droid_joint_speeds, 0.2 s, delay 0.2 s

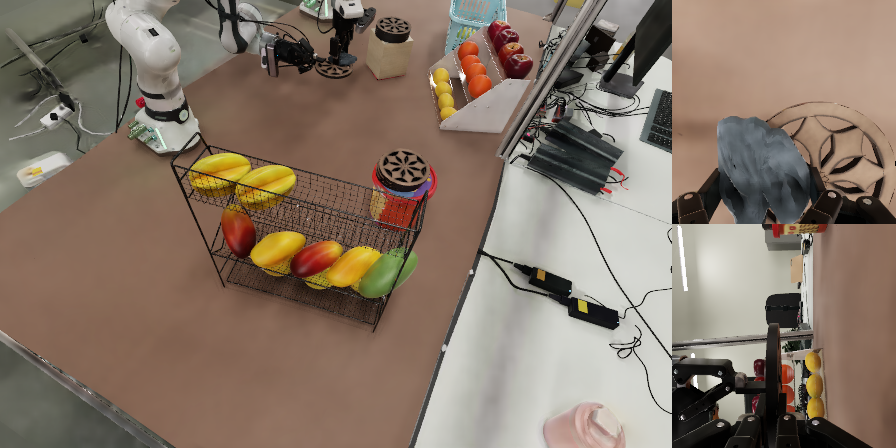R joints 70 36 21 -129 -99 79 -107, 266 -57 139, 100 6 0, 0 0 -100, 10. L joints -34 26 -29 -107 16 130 -73, 325 -11 151, 0 0 -100, 5 -100 0, 75. Camera 855 -1143 871, -23 54 -81, 88 47 6

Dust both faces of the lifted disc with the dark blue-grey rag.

[0.00, -0.03, 0.00, -0.02, 0.00, 0.02, -0.01, 1.00, -0.28, 0.43, 0.08, 0.75, 0.06, -0.31, -0.04, 0.60]
